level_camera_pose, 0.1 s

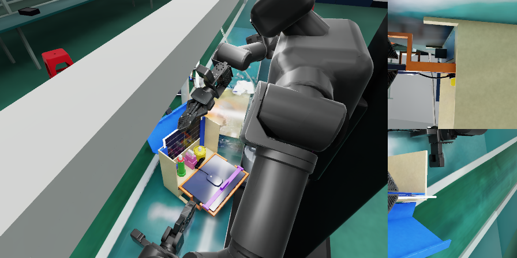R -48 525 565, -60 50 -63, -74 -4 67, 3. L -7 731 372, 45 3 89, -2 -100 5, 13. Camera 788, 0 69 73, 100 0 0
R488631391440550437426496567003 L498683343545503589498400505013

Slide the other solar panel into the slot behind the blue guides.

R488633391441550437426497567000 L498683343545503589498400505014
